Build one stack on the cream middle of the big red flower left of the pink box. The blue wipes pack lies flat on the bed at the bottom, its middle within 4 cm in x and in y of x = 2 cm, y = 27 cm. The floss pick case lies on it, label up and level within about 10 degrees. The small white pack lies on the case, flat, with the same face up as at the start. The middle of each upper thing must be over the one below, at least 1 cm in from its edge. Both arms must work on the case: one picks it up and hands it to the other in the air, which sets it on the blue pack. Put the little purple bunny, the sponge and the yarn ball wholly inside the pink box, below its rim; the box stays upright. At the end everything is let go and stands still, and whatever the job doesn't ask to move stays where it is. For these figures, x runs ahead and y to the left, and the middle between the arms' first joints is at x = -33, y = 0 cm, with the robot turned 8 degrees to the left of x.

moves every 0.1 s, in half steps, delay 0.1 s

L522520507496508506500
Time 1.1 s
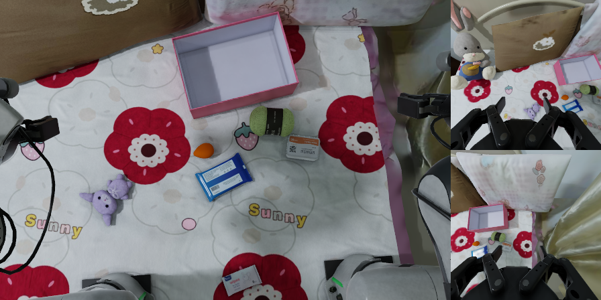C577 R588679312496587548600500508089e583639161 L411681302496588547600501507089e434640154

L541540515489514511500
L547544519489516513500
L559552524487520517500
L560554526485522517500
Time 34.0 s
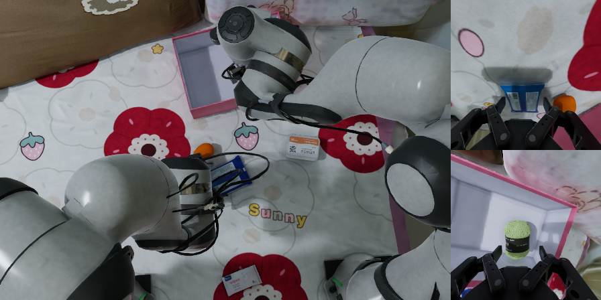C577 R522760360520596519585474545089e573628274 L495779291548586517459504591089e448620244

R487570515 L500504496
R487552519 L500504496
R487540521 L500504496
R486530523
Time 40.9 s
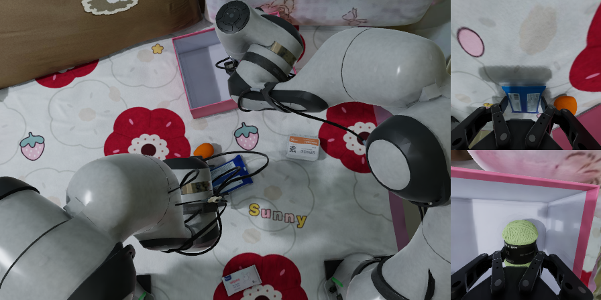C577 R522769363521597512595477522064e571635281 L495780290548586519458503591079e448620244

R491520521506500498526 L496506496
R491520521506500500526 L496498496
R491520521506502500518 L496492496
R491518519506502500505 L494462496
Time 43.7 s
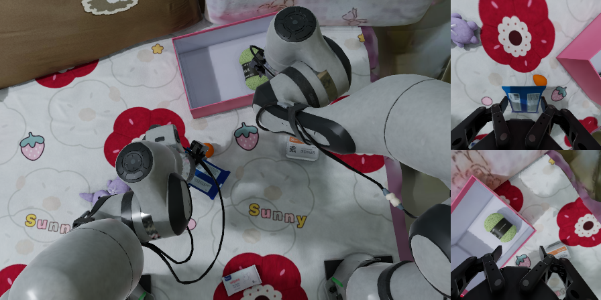C577 R533749343504600509579502439089e575615251 L480761294521597513556477580079e439613215

R562494416501558510500 L486478527517554523490
R562494416499558510500 L486478527515554523490
R562494418499558512500 L486478527513554523490
R564496418499558512500 L486476529513554523490
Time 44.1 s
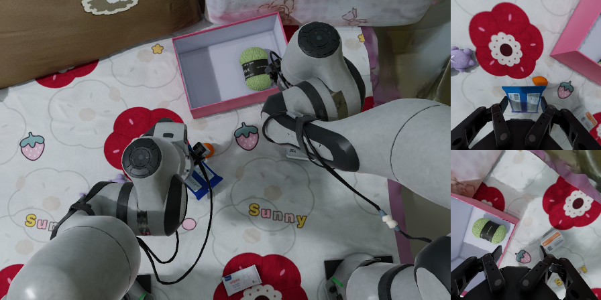C577 R537749335499600507558506419089e574613242 L477762295513598512577482561079e440613215

R563496420499558510500 L486476531513554523490
R561498422497558510500 L488476533513554523490
R557500426497558510500 L490476533511554523490
R555500427497558510500 L492476536509554523490
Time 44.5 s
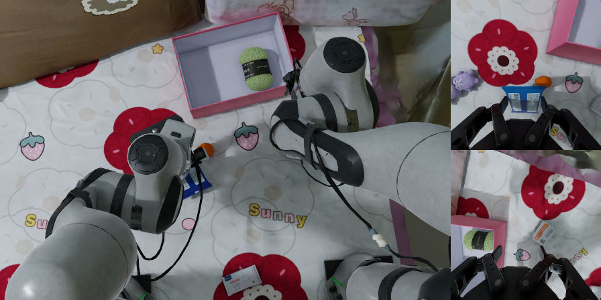C577 R543749326494600505533507406089e574611234 L473762296506599512592490538079e440613215

R551502431497558510500 L492474538509554521490
R546504435495558510500 L493474542507556520490
R546508435495556510500 L493474542507556522490
R544512435495554510500 L495476542505556522490e512502499
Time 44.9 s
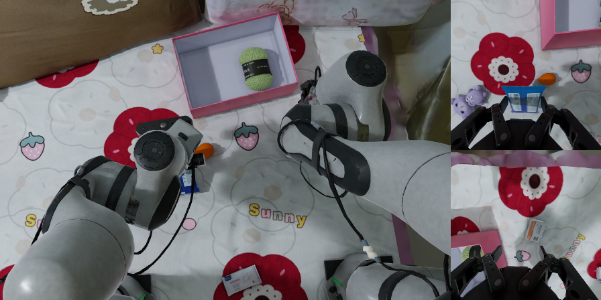C577 R547750320490599504505504400089e574611228 L469763296499599511599500512079e441613215

R544536437498538506500 L497476542505552520490
R544558437500522502500 L499478542505550520490
R538562444502512500500 L501478540505540516490
R527546456500506500500 L501480542503542516490
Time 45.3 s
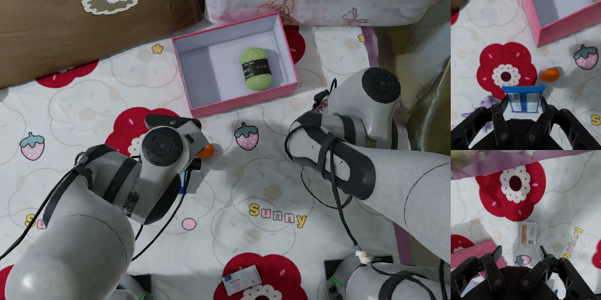C577 R552755314487599504487502401089e574611226 L465763298491599510599510487079e442614215

R518530469 L501480542501548516490
R513516479 L501482544499552518490
R513510483 L501484546499554520490
R511508483 L503486546497554520490
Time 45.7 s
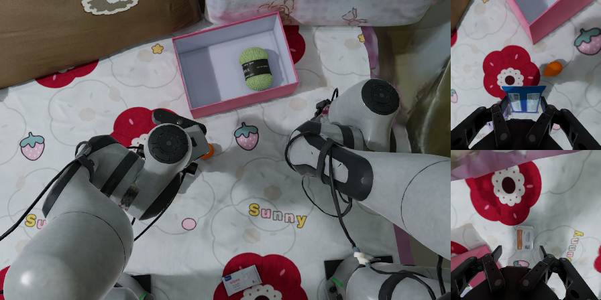C577 R553759311488599504486502401089e574611228 L461762299484598510592518465079e442614216

R511508483 L505490546495554518490
R513508483 L507492547493556518490
R511506487 L507494547493556518490
R507502490 L507494547491554517490
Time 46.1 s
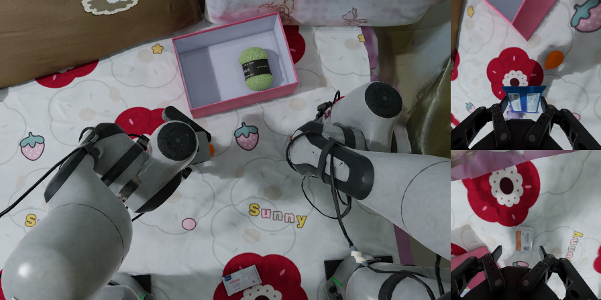C577 R554760310487599504485502401089e574611228 L458762300476597510577525441079e442614218

R502498496 L507494547491554517490
R500494500 L507492549489554517490
R500494500 L507492549489554517490
R500494502 L507492549487554517490
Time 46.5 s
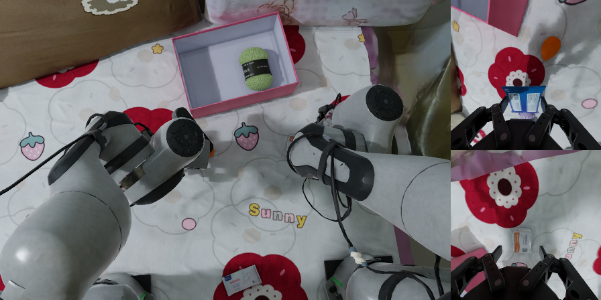C577 R554761309487599504486502401089e574611228 L454762301469595509556526422079e441614222

R500494502 L505494550487554515490
R500494500 L505494550487554515490
R500494500 L505496550487552515490
R500496500 L505496550485552517490
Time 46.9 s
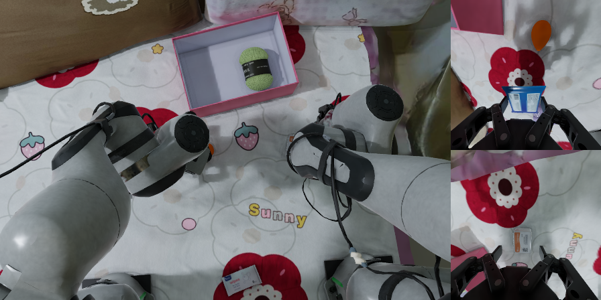C577 R554760310487599504486502401089e574611228 L450762302462592508532521408079e440614226

L507496551485552515490
R500500496 L513496549489538509490
R500502494 L515496549491536509490
R500502496 L511494549491536509490
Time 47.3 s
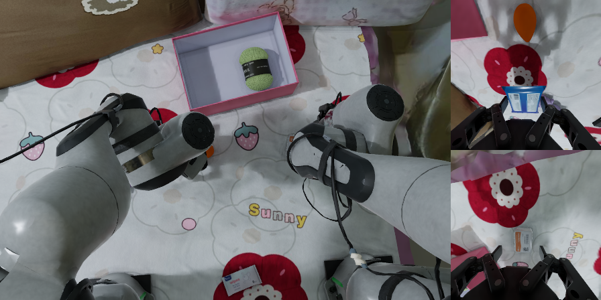C577 R554760310487599505486503401089e574611227 L448763304456590507510513401079e439615230

L513494549491534509490
L513494549491536509490
L511496551489538509490
L515496547494530506490
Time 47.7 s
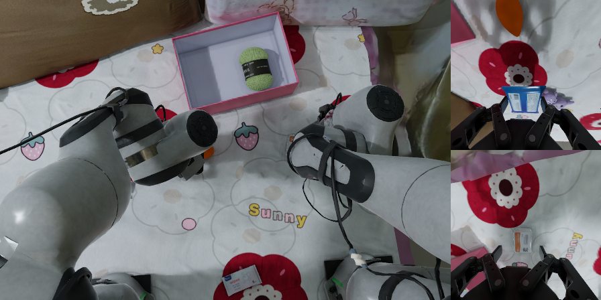C577 R554760310487599504486503401089e574611227 L445763305452587506495504400079e439615232

L521496545500520502490
L523494546504512500490
L523494544506510498490
L523492544508508499490
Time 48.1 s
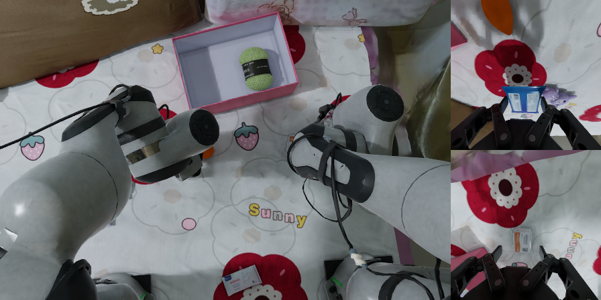C577 R554760309487599504486502401089e574611227 L444763305450587506487499401079e438616234

L523492544508508499490
L522496535506506498490
L519500523
L509504511
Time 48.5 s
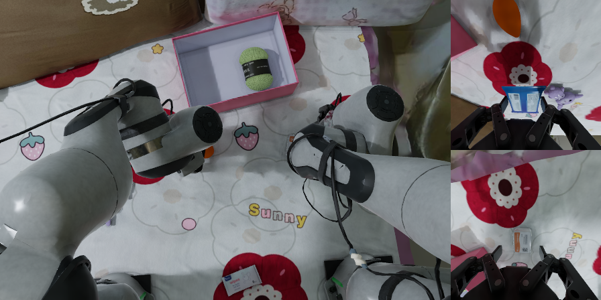C577 R554760309487599504486502401089e574611227 L447762310451586510483501401079e438616236

L504504502
hold
L498498498
L498496498
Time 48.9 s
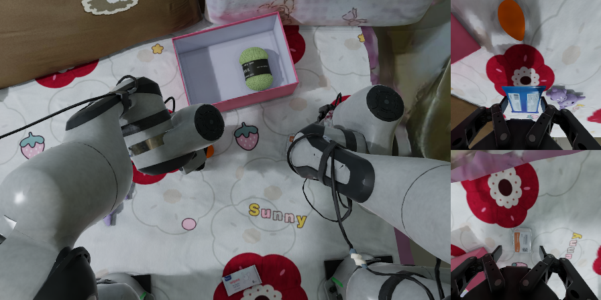C577 R554760309487599504486502401089e574611227 L448763311451587510483502401079e437616238

L498496498
L496496498
L496496498
L496496498
L496496498
L496496498
R502524500500504500494 L506514498
R504548500500504498494 L514532499
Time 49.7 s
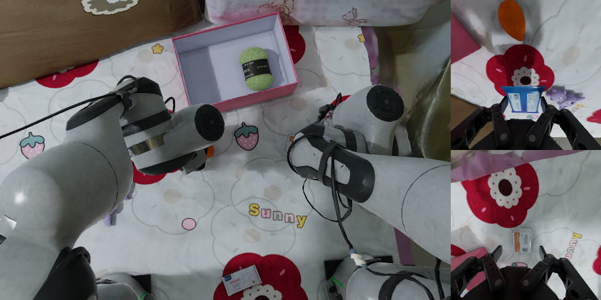C577 R554760309487599504486502401089e574611228 L448763311451587510484502401079e437617238

R504572500500504498495 L516552497
R504596498 L516572493
R502596498 L516576493
R500590498 L514572497494498496490
